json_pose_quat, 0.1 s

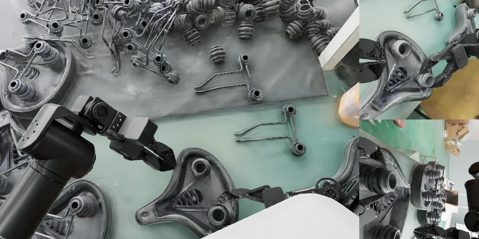R 184 -55 82, -3 96 -27, 100 4 4, 50. L 314 40 125, -38 -59 -71, -84 55 0, 0. Camera 164 41 908, 32 -4 -95, -14 -99 0
{"right": {"position": [0.184, -0.055, 0.082], "rotation": [0.427, -0.543, -0.581, -0.430], "gripper": 0.050}, "left": {"position": [0.314, 0.040, 0.125], "rotation": [0.334, 0.439, -0.814, 0.182], "gripper": 0.000}}

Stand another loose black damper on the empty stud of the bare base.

{"right": {"position": [0.183, -0.055, 0.081], "gripper": 0.067}}
